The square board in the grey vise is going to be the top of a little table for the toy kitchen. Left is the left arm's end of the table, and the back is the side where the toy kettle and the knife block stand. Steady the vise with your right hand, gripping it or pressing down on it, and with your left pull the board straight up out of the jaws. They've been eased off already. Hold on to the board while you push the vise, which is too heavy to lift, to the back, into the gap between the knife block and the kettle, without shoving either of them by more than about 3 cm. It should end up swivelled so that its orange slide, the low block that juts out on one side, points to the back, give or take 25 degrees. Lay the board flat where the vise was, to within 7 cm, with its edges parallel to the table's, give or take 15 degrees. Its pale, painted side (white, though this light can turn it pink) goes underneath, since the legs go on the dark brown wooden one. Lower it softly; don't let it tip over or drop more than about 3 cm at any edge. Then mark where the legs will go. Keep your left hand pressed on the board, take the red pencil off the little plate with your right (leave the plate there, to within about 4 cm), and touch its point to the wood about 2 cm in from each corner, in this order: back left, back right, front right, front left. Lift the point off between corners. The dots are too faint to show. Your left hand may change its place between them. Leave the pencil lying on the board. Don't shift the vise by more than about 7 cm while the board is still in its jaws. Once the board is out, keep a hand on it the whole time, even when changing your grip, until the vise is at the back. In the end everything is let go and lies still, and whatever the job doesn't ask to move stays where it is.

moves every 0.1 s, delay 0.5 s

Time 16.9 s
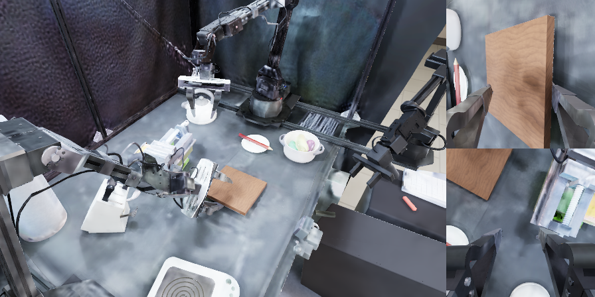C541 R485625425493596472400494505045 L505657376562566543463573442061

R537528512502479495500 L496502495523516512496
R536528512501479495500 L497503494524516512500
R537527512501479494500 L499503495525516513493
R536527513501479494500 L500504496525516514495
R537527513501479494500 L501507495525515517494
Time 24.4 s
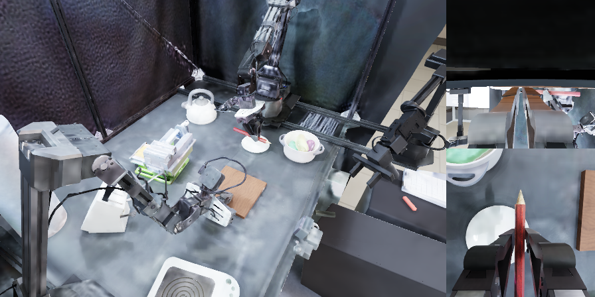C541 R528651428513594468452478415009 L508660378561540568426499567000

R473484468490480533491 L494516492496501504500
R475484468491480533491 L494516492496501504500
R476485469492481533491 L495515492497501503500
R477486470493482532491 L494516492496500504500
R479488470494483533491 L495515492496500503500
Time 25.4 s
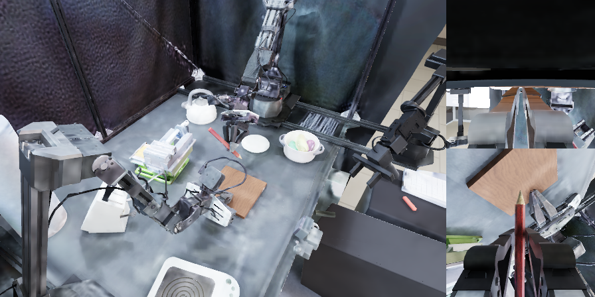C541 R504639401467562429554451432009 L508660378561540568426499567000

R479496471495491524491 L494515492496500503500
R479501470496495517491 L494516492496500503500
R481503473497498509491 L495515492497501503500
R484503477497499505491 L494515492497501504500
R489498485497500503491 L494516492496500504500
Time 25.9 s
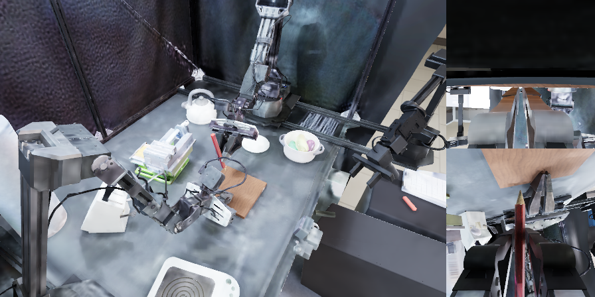C541 R498639391460545420583481448009 L508660378561540568426499567000

R490493492496501502491 L494514492496500503500
R493489495496501502491 L494515492496500503500
R493489496497501501491 L495515492496501504500
R493490497497501501491 L495515492496501504500
R494489497497501502491 L494515492497501504500
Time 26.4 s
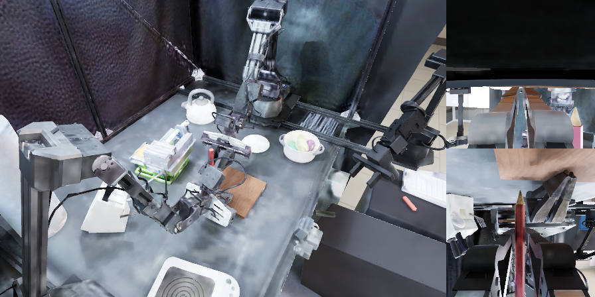C541 R492643380459535416590500456009 L508660378561540568426499567000

R495490498 L494515492497500504500
R497493498 L494515492496500503500
R498495499 L495515492497501503500
R499496500 L494515492497501503500
R499496500 L495515492496501503500
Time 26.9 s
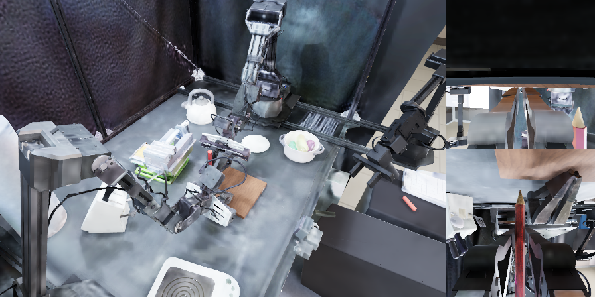C541 R491643379459533415590500456009 L508660378561540568426499567000

R500498500 L494516492496500504500
L494516491496500504500
L494515492496500504500
L494515492496501504500
L495516491496501504500
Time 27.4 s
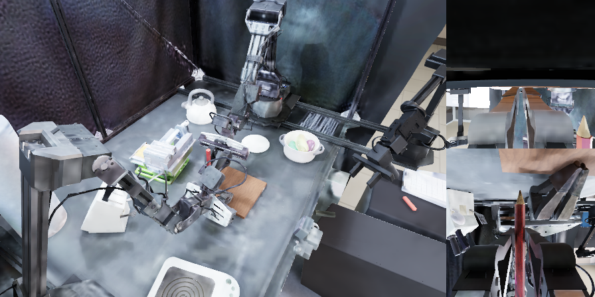C541 R490642378458532415590500456009 L508660378561540568426499567000

L495515492497501503500
L494515492497501503500
R501509500 L494515492497501504500
R501518500 L494515492496500504500
R501525501 L494516492496500504500
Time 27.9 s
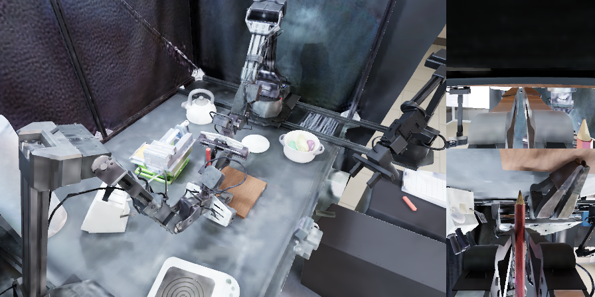C541 R490641378458531415590500456009 L508660378561540568426499567000

R502527502 L494515492496500503500
R504525505 L495514492497501503500
R506524509 L495514492497501504500
R506519508 L495513493497500503500
R505515507502499498491 L494514492496500503500
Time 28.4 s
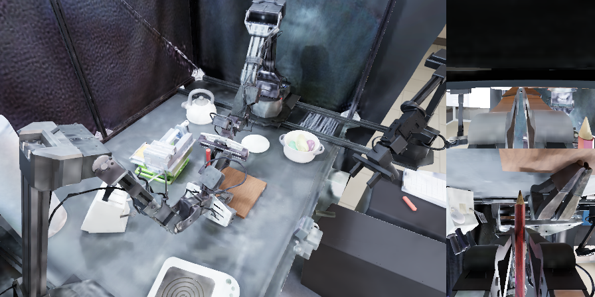C541 R490643378458530414590500456009 L508660378561540568426499567000

R504512505502499498491 L495514492496500503500
R504512505503500498491 L495514492497501504500
R503511505503500498491 L495513492497501503500
R504511505503500498491 L495514492496500503500
R503509503 L494513493497500503500
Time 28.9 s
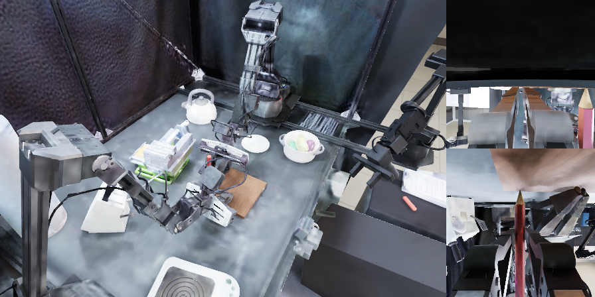C541 R490648379457528414590500456009 L508660378561540568426499567000

R503509504 L494514492497500503500
R502508504 L495514492497501503500
R502508503 L494514493496500504500
R502508503 L495512493497500503500
R502507503 L495513493497501503500
R502506503 L494514493497501503500
R502506503 L495513493497501503500
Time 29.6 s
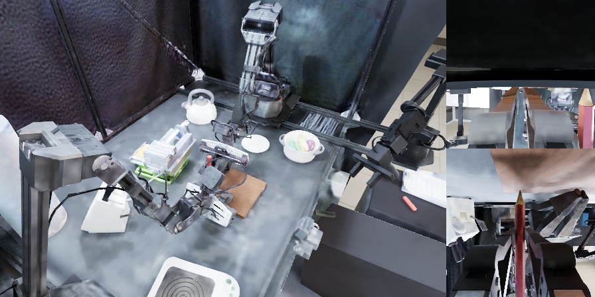C541 R490649379458528414590501456009 L508660378561540568426499567000

R502506503 L494514493496500503500
R502506503 L494514493496500503500
R502506503 L494514493496500503500
R502506503 L495514492497500503500
R502506502 L494514493496500503500
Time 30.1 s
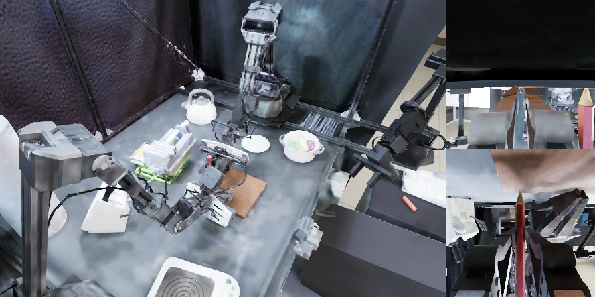C541 R490649379458528414590500456009 L508660378561540568426499567000

R502506503 L495513493497500503500
R502506503 L495514493496500503500
R502506502 L495514492496500503500
R502506503 L495513493497500503500
R502506503 L494514492496500504500
R502506502 L494513493497500503500
R502506503 L495514492497501503500
R502506503 L495513492497501503500
R502506502 L495514493497500503500
R500496499 L494514493496500504500
R499487496 L495514492496501503500
R501481499 L495513492497501503500
R503476503 L495514493497500503500
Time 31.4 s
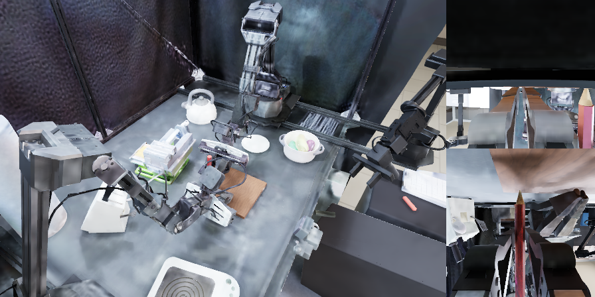C541 R490649379458528414590500456009 L508660378561540568426499567000

R511471515497499501491 L494514493497500503500
R517470525496499502491 L495513493497500503500
R523476533496498502491 L495513493497500503500
R527482538496498502491 L495513493497500503500
R525493534496498502491 L495514492497501504500
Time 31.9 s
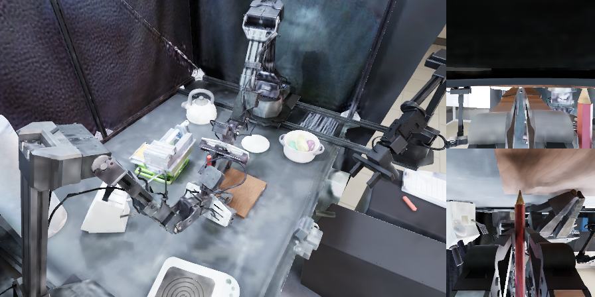C541 R491648380458534416590500456009 L508660378561540568426499567000

R522503530496498502491 L495514492497501504500
R514501516497498502491 L495513493497501503500
R506496504497499502491 L495513492497501503500
R501494498498499502491 L495514492496500504500
R500493496497499502491 L494514493497500503500
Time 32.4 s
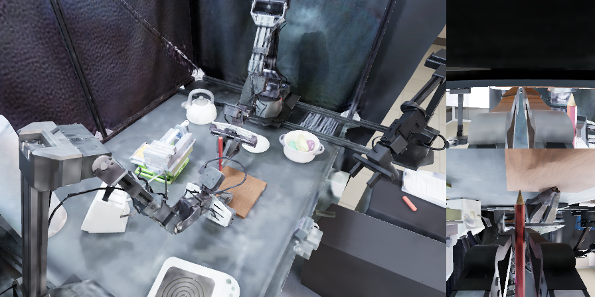C541 R498644393459535416590500456009 L508660378561540568426499567000

R500493496 L494514493497500503500
R500493495 L495513493497501503500
R500495496 L495513493497501503500
R500496497 L495513493497501503500
R500498498 L495513493497500503500
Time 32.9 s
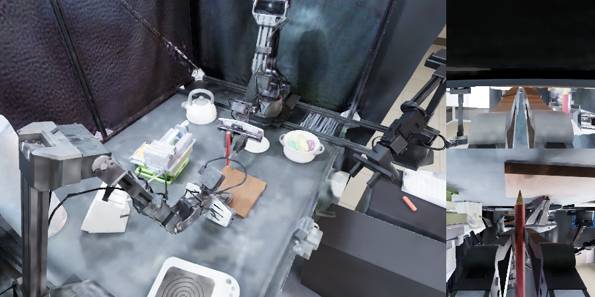C541 R504646402460533415590500457009 L508660378561540568426499567000

R500498498 L494514493496500504500
R500498498 L495513493497500503500
R499499499 L495514493497500503500
R499498499 L496514493497501503500
L495513493497500503500
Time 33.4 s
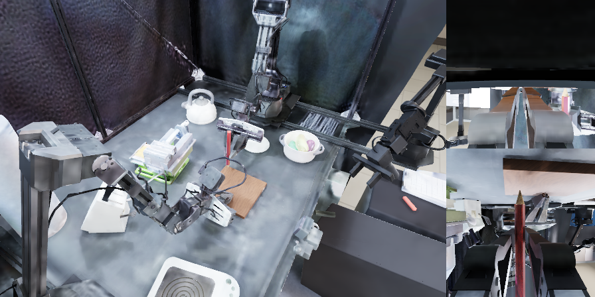C541 R504645401460532414591500458009 L508660378561540568426499567000

R499499499 L495513493497500503500
L495513493497501503500
L496513493497501503500
L495513493497500503500
L495514493497500504500
R500506500 L495513493497501503500
R500512500 L495513493497501503500
R501516502 L495514493497501503500
R502516504 L495513493497500503500
R503516507 L495513493497500503500
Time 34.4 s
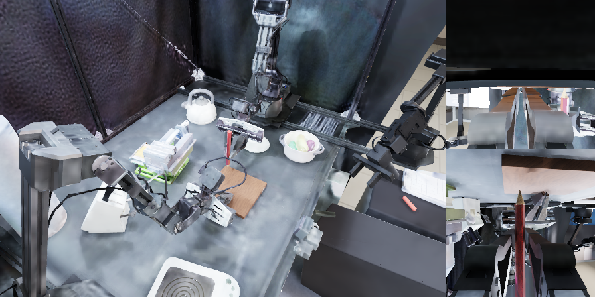C541 R504644401460531414591500458009 L508660378561540568426499567000

R504515509 L495513493496500503500
R504513509 L495513493496500503500
R504513510504500498491 L494514493497500503500
R503512509504500498491 L495513493497500503500
R504512509505500498491 L495513493497500503500
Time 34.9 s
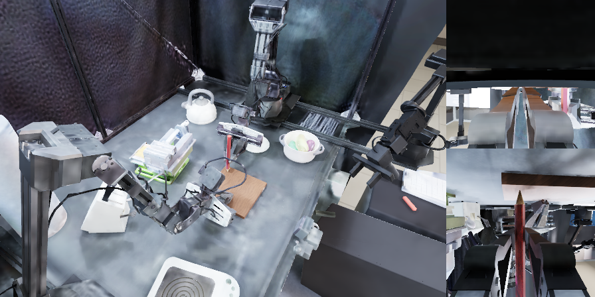C541 R504649401460530413591500458009 L508660378561540568426499567000

R502500504505500498491 L495513493496500503500
R500489500505500498491 L495514493496500503500
R503482497503499498491 L495514493496500503500
R507477495 L495513493497501503500
R519477485499494500491 L495514493497501503500
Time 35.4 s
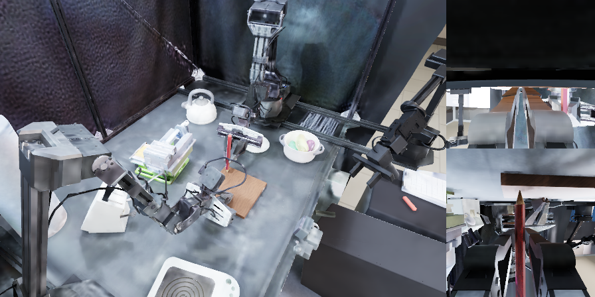C541 R504648400460526412591500458009 L508660378561540568426499567000

R531478478498489501491 L495514494497500503500
R541485472498486501491 L495514493497500503500
R545489469497485501491 L495513493497500503500
R542498471498486501491 L495513493496500503500
R537506474498488500491 L495513494496500503500
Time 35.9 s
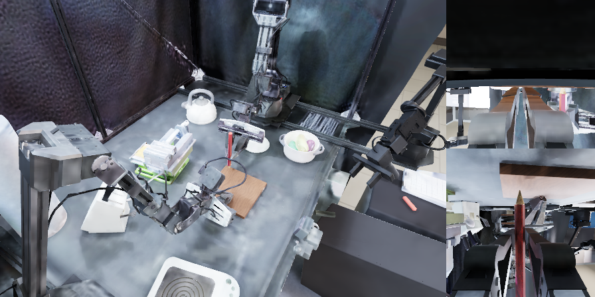C541 R506645401462533414591500459009 L508660378561540568426499567000

R522504483498493500491 L495514493496500503500
R510499490498497500491 L495513493497501503500
R502495495 L495513493497501503500
R500495496 L495513493497500503500
R500494495 L495514493496500503500
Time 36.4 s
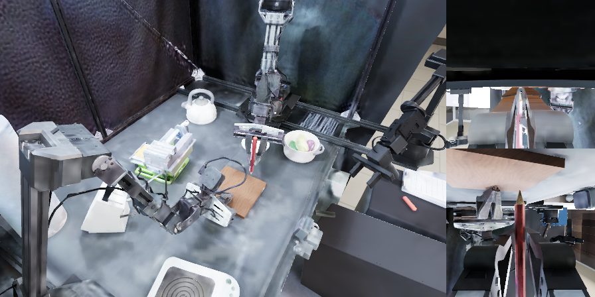C541 R523643390479533408598500478009 L508660378561540568426499567000

R500495496 L495513493497500503500
R500496497 L495513493497500503500
R500497498 L495513493497500503500
R500498499 L495513493497500503500
L495513493497500503500
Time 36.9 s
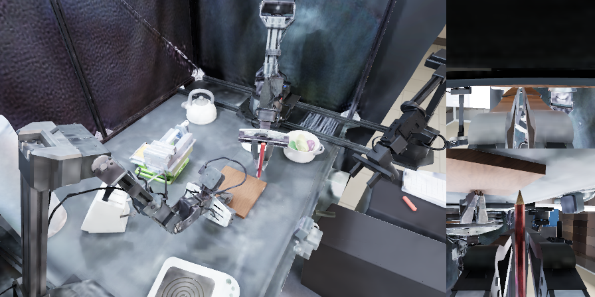C541 R527645388483533407598500483009 L508660378561540568426499567000

L495513493497501503500
L495513494497500503500
L494513494497500503500
L495513493497500503500
L495513493497501503500
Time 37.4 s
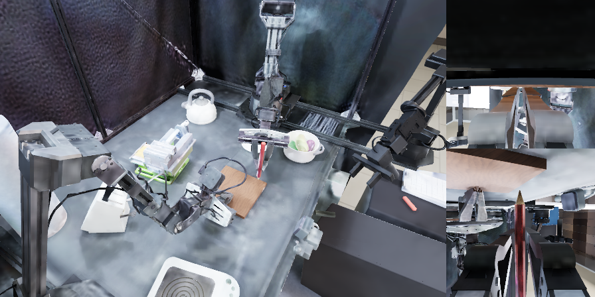C541 R527644387483532407598500483009 L508660378561540568426499567000

R500507500 L495513493497501503500
R500515500 L495514493497500503500
R501520502 L495513493497500503500
R501521505 L495513493497500503500
R502521510 L495514493497500503500
R503522513 L495514493497501503500
R502517512 L495514493497501503500
R502516511504500499491 L494513494497500503500
R502515510505500499491 L494513494497500503500
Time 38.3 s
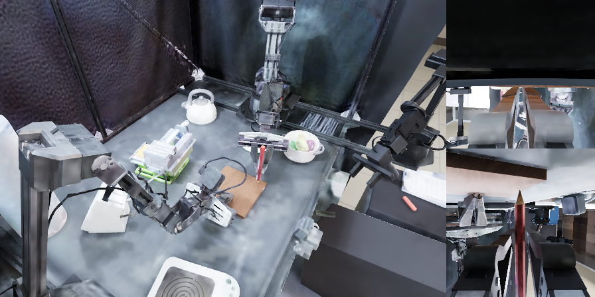C541 R527647386483530406598500483009 L508660378561540568426499567000

R502515511506500499491 L495513493496500503500
R502515511506500499491 L495513493496500503500
R502516511506500499491 L495514493497500503500
R501503505506500499491 L495513493497500503500
R500489499506500499491 L495513493497500503500
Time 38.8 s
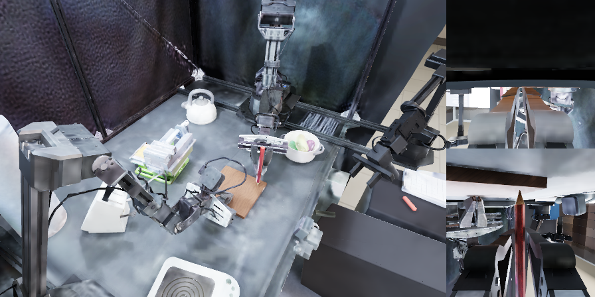C541 R527648387483525405598500482009 L508660378561540568426499567000

R498483495505500499491 L495514493497500503500
R496479492 L495513493497501503500
R488483481501502500491 L495513493497501503500
R480484470500503501491 L495513493497501503500
R472491461500505501491 L495513493497500503500
R468498457501505500491 L495513493497500503500
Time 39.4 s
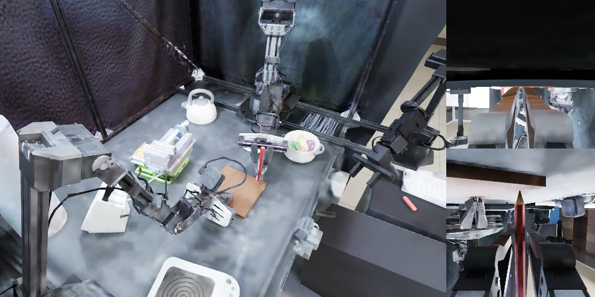C541 R527647387483530406598500482009 L508660378561540568426499567000

R471506461501505500491 L495513493496501503500
R474509465501504500491 L495513493496500503500
R484507480 L495513493497500503500
R491503492 L495514493497500503500
R495501498 L495514494497500503500
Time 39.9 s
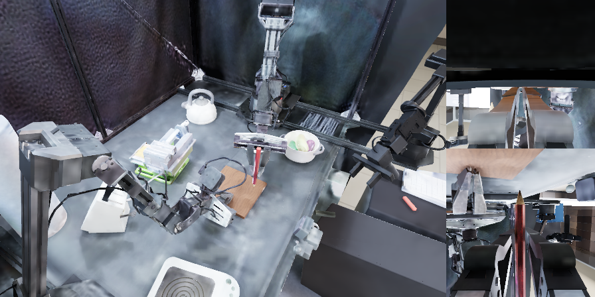C541 R521640375481530407598500480009 L508660378561540568426499567000

R496501500 L495514493497500503500
R496502501 L495513493497500503500
R497501501 L495514493497501503500
R497500500 L495513493497501503500
L494514493497500504500
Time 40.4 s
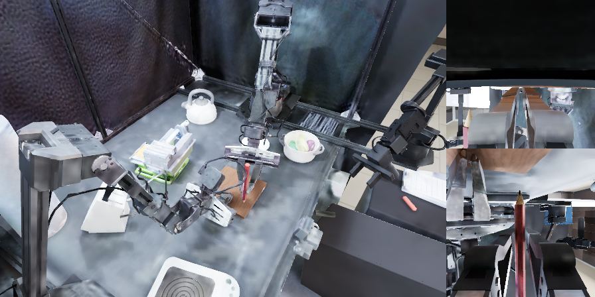C541 R515642364478531408597499476009 L508660378561540568426499567000

L495513493497500503500
L495513493497500503500
L495513493496500503500
L495513493497501503500
L495514493497500503500
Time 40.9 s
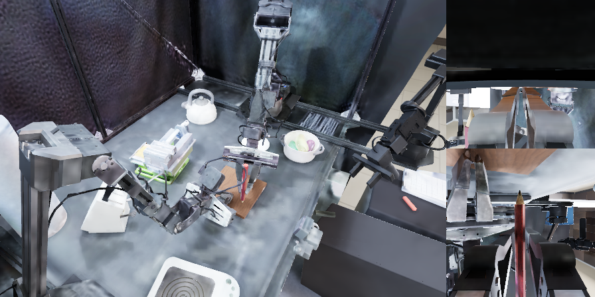C541 R514642364477531408597499475009 L508660378561540568426499567000

L495513493497501503500
L495514493496500503500
L495513493497500503500
L494514493496500503500
L495513493496500503500
R500507500 L495513493497501503500
R500515500 L495514493497501503500
R500519500 L494514493497500503500
R501519501 L494514493496500503500
R502518505 L495514493496500503500
R503518509 L495513493496500503500
R503513510 L495513493496500503500
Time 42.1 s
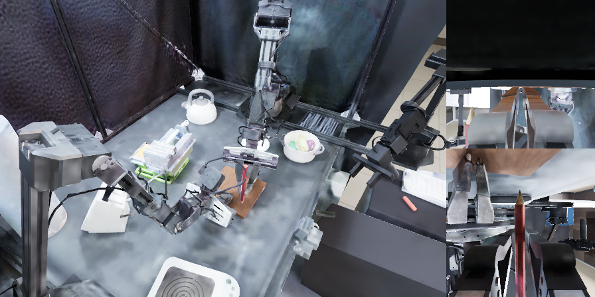C541 R513643364477531408597500476009 L508660378561540568426499567000

R503512509 L495513493497500503500
R502512508503500500491 L495514493497500503500
R503513508504500499491 L495513493497500503500
R502513508504500499491 L495514493496500503500
R502512508504500499491 L495514493496501503500
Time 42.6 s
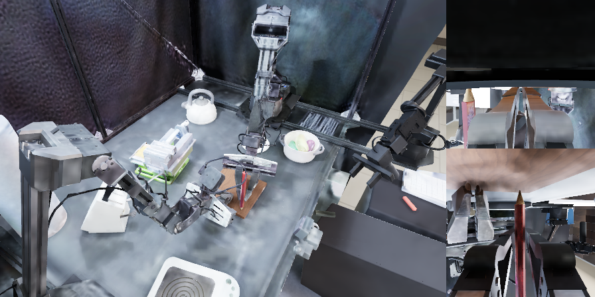C541 R513648364477528407597500476009 L508660378561540568426499567000

R502511508504500499491 L495514493497501503500
R502511507504500499491 L495514493497500503500
R502511507504500499491 L495513493497500503500
R503511507504500499491 L495513493497500503500
R502510506503500499491 L495513493497500503500
R502510506503500499491 L495513493497500503500
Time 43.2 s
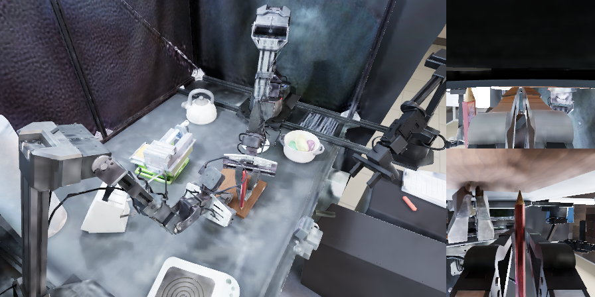C541 R513648364477527407597500476009 L508660378561540568426499567000

R502511506503500499491 L495513493497501503500
R502510506503500500491 L495513493497501503500
R503511506504500499491 L495513493497500503500
R502512506504500499491 L495513493497500503500
R502511506504500499491 L495514493497501503500
R502503506504500499491 L495514493496501504500
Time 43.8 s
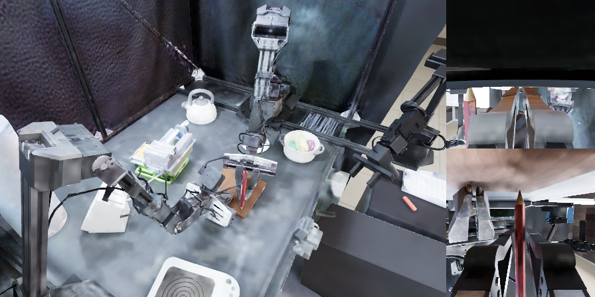C541 R513648364477527407597500476009 L508660378561540568426499567000

R502496506504500499491 L495514493497500503500
R502487507507500499491 L492507489498501502500
R500480506509500499491 L490499486
R499476507515499500491 L483487475500502500514
R497474508519498500491 L479473468503503498506
R495475508522498500491 L473459458506504495510
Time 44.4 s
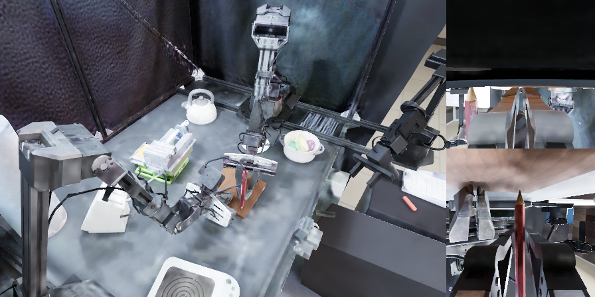C541 R514648365477528407597500476009 L508660378561540568426499567000

R494478507524498500491 L468451453507504493506
R494481506525498499491 L464450448508504491525
R494483507526498499491 L463452447509505490521
R494488507528497498491 L469461455509504490531
R494491508529497497491 L474470463508504492522
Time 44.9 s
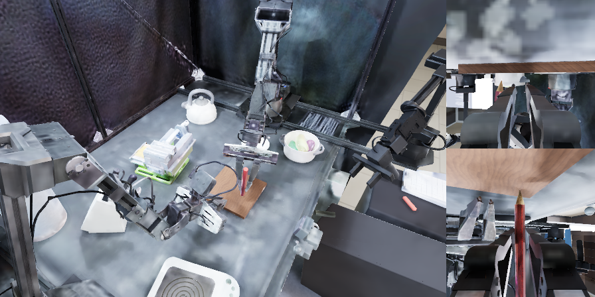C541 R514646371479553418597504478009 L501655370562540567427498569008

R494499509532498496491 L486483478505503495523
R495504510535498495491 L494494490502501498513
R495509511537498494491 L498501496500500499508
R495512513538498493491 L500502498
R495515516539499492491 L500502498
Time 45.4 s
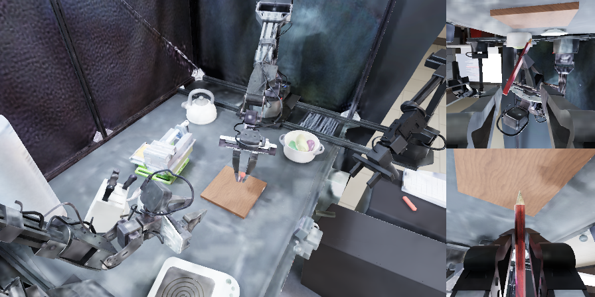C541 R512644376484584449598509485009 L487635350570523567431499572044

R495516517540500491491 L500502498
R496514510525500494491 L500502498
R496511504510500498491
R497506497
R498504495
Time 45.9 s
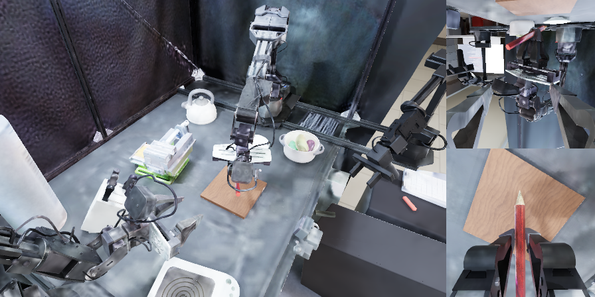C541 R511651383494600499600506493009 L484631346572518567432499573061

R498500495
R499497496
R499498496
R499498496
R499498496498500500521
